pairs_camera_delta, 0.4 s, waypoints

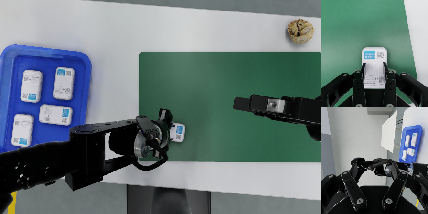R 128 -7 327, -98 -18 8, 8 1 100, 76. L 31 79 662, 35 6 93, -16 99 0, 39. Camera 695, -1 -1 -100

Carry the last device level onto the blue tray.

R: position x=+0 y=+0 z=+0 rotation rx=+0.1 ry=+0.0 rz=-0.1 grip=-1 | L: position x=+0 y=-2 z=-2 rotation rx=-0.2 ry=-0.5 rz=+0.3 grip=+38
